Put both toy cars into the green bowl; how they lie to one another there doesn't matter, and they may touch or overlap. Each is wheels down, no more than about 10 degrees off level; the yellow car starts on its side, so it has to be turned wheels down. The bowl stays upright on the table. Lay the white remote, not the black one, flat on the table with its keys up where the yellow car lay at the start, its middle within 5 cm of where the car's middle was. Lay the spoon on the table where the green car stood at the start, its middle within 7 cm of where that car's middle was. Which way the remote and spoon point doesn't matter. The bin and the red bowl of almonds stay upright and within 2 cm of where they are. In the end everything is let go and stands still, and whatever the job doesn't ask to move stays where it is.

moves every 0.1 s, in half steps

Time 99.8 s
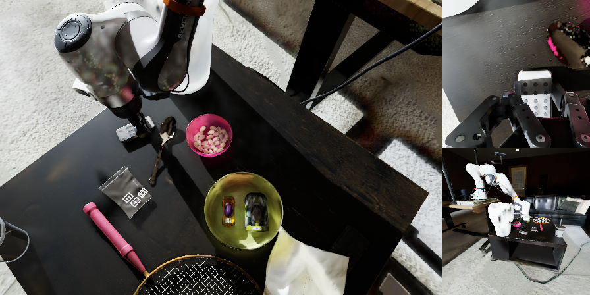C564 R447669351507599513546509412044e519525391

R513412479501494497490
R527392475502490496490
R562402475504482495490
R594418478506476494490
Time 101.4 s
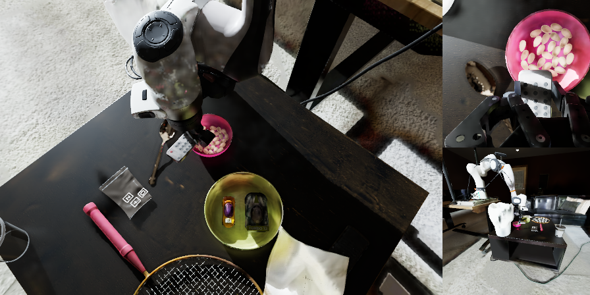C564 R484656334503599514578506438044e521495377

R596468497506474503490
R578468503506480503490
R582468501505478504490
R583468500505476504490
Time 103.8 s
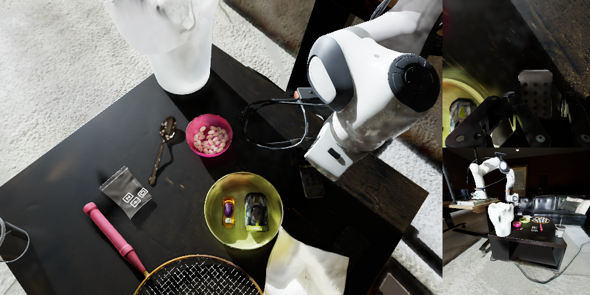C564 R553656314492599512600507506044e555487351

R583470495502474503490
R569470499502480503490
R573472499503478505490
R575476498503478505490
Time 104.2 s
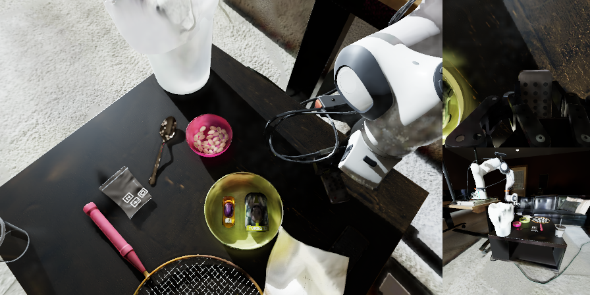C564 R564656311491599511598507518044e562487348

R582478494503474505490e545480490
R563480498503480505490
R561492494502480508490
R559504491502478508490
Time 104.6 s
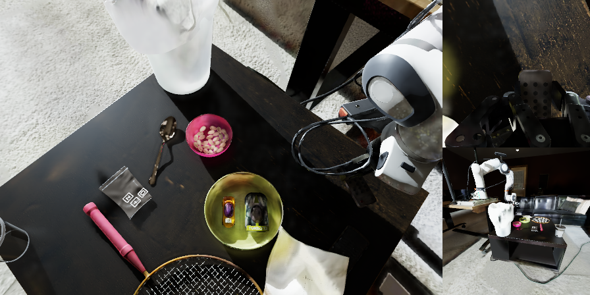C564 R576655308491599510595506530044e568487346

R566516487502474508490
R555516491501480506490
R544532495501482506490
R527540498501482506490
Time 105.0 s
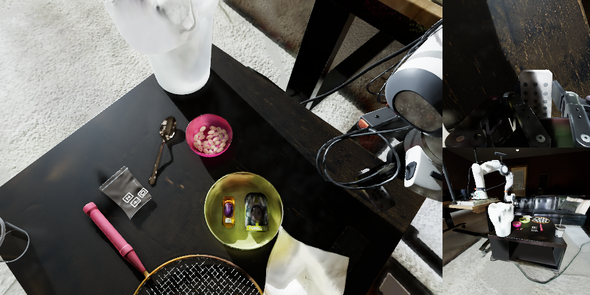C564 R585658306489599508592507539044e574491345

R516542500501484506490
R512540500503484505490
R505528501503488505490
R501522502503490505490
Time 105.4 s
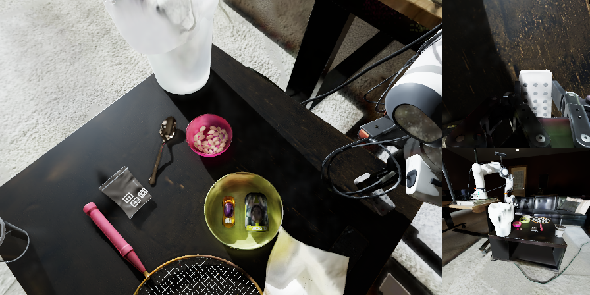C564 R588664305488599508590507543044e576497345

R498516501501494506490
R498514504501494506490
R496510505501494506490
R497512506501494506490
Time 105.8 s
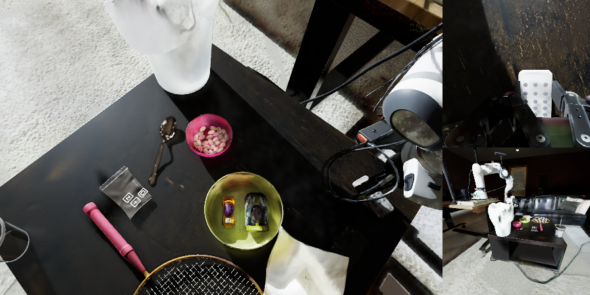C564 R588667305488599508589507544044e576500345

R494512506503496505490
R494510506503496505490e498510501
R494508506503496505490
R495506507502496503490
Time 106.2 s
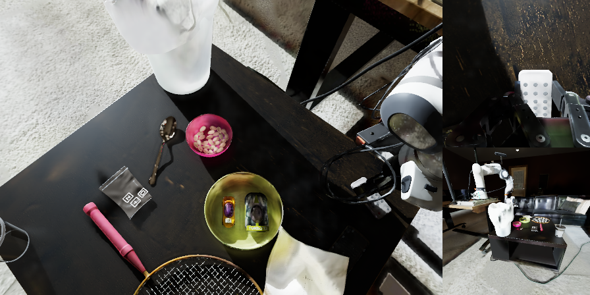C564 R588669305488599508589507544044e576502345

R497502506502496503490
R498500508502494503490
R497496506502494503490
R497496506502496503490
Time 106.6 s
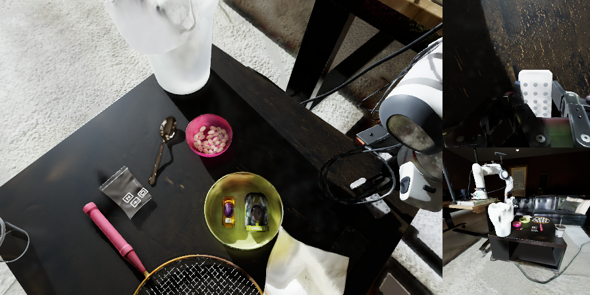C564 R588670305488599508589508544044e576503345

R497494506502496503490
R498494508502496503490
R496494509502496503490
R496494509502496503490
R496494509502496503490
R496494509502496503490
R496494509502496503490
R496494509
R498494508
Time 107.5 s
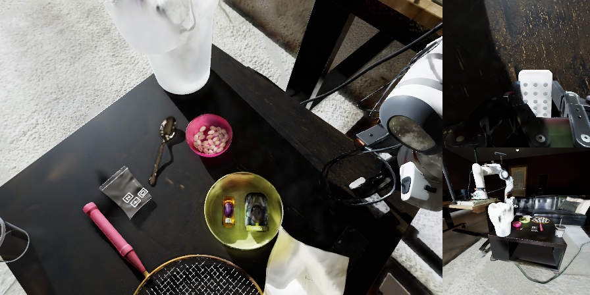C564 R588670305487599508588508547044e576503345

R501494506
R502494503
R502494503
R501494502
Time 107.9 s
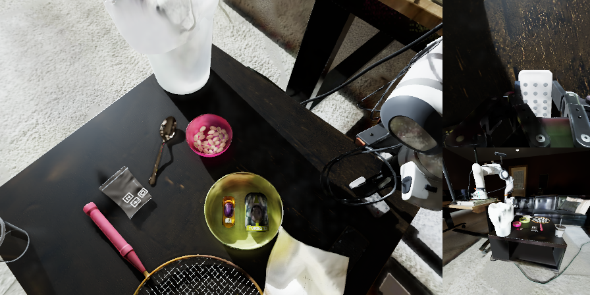C564 R588670306486599508588509547044e576503345

R499494503
R499494503
R499494503
R499494503
R499494503
R499494503
R499494503500502500521
R499494503500500500521
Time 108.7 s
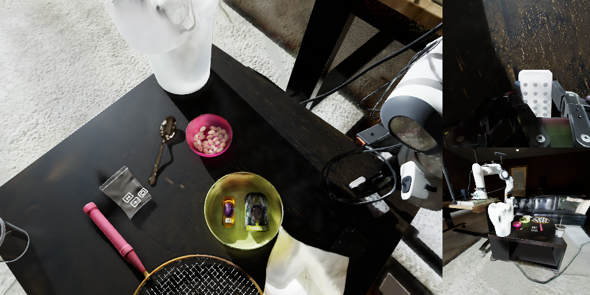C564 R588670306486599508588509546047e576503345

R499494503500500500521
R499494503500500500515
R499494503
R499494503
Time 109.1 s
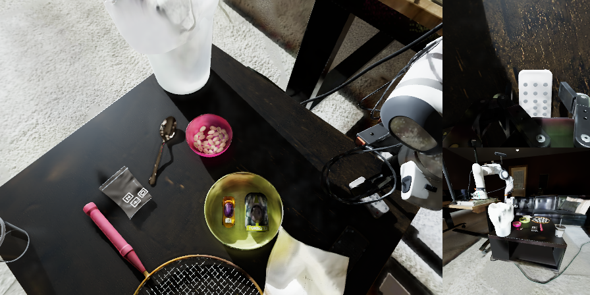C564 R588670306486599508588509546064e576503345

R499494503
R499494503
R499494503
R499494503
R500496500
hold
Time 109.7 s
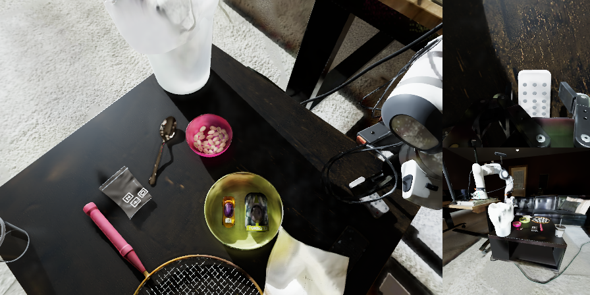C564 R588669306486599508588509546064e576502345

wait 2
R500494500
R500486500
R497464499
R497444499
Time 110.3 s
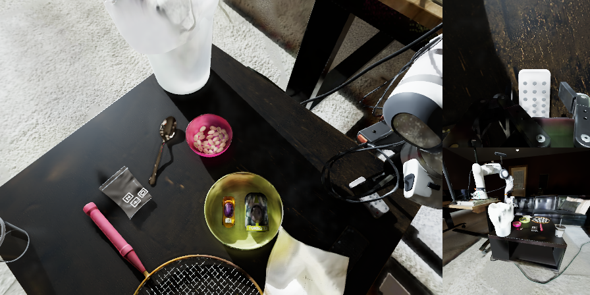C564 R588667306486599508588509546064e576499345

R491412496500500500524
R485388495500500500524
R475374494502500499524
R469368495502500499512
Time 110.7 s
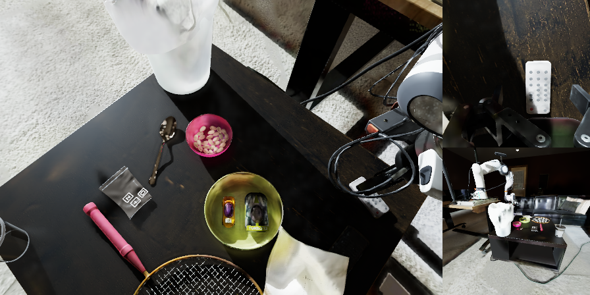C564 R586653303486599507589510545089e574487346

R467378496
R468390498
R475412501503496498500
R482430501503496498500
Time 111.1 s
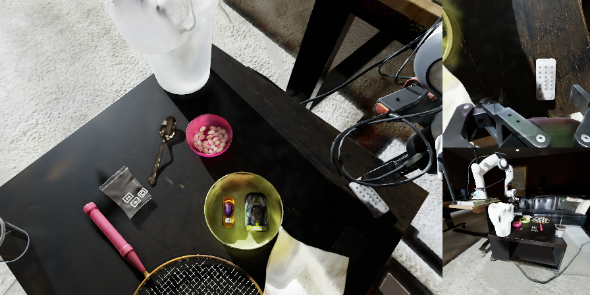C564 R580637302485599507589511545089e569473349

R491452501503496498500
R497468499
R502484499
R503492498
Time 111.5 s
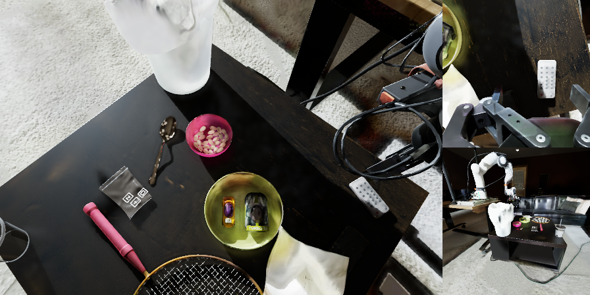C564 R579632302484599507588511545089e568468351

R504498495
R503500494
R503500494
R503500494
R503500494
R502500492
R502500492
